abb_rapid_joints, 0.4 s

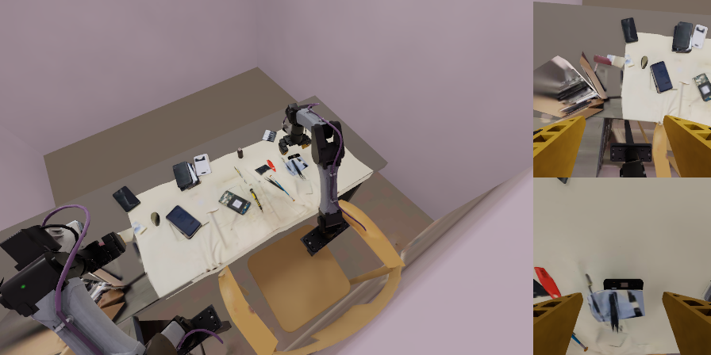R joints -20 125 100 -65 -1 -7, 396 -451 48, 1 1 -100, -22 -98 -1, 93. L joints 13 77 98 -84 6 10, 271 357 310, 47 0 -88, 2 -100 1, 93. Camera -105 67 939, 43 -30 -85, -58 -82 0
T_ROB_R: MoveAbsJ [-20.0,124.8,100.2,-64.7,-0.6,-7.2], vmax, fine, tool0;
T_ROB_R: g_MoveTo 93.0;
T_ROB_L: MoveAbsJ [13.1,76.9,98.2,-83.9,5.9,10.2], vmax, fine, tool0;
T_ROB_L: g_MoveTo 93.0;

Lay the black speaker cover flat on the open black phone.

T_ROB_R: MoveAbsJ [-20.2,125.1,100.1,-65.6,-0.4,-6.9], vmax, fine, tool0;
